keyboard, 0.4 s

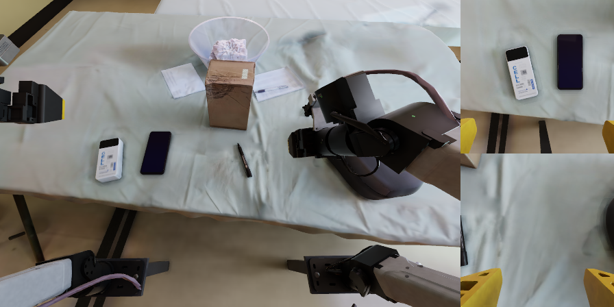R 201 400 251, -3 87 50, 99 -3 10, 59. L -359 251 226, 2 89 45, 100 -2 -1, 93. Camera 566, 0 87 48, 100 0 0

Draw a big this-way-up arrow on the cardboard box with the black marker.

-
